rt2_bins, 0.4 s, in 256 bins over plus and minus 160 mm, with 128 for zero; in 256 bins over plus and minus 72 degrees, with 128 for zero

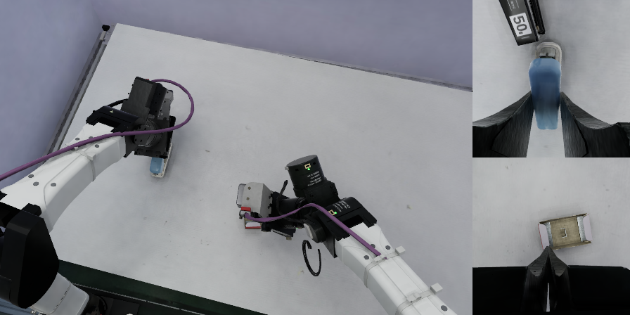R 269 -22 72, -7 68 -73, 100 6 -4, 0. L 391 263 53, 36 5 -93, 6 -100 -3, 28. Camera 151 14 763, 34 7 -94, 21 -98 0

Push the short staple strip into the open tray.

0 128 128 128 128 128 128 255 127 128 126 128 129 128 255
